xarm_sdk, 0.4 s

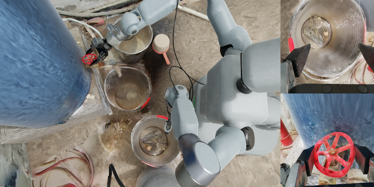R 729 -106 643, 73 54 -43, 59 -80 0, 59. L 249 188 470, -3 44 -90, 32 86 40, 79. Camera 408 255 1516, 3 -24 -97, -99 -11 0
right.set_servo_cartesian([729.0, -106.0, 643.3, -180.0, -64.4, 36.4])
right.set_gripper_position(492)
left.set_servo_cartesian([248.9, 187.6, 469.7, 155.8, -9.5, 163.8])
left.set_gripper_position(666)

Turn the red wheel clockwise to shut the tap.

right.set_servo_cartesian([727.9, -108.6, 643.4, -180.7, -63.7, 27.7])
right.set_gripper_position(175)
left.set_servo_cartesian([249.0, 187.5, 469.6, 155.8, -9.4, 163.8])
left.set_gripper_position(670)
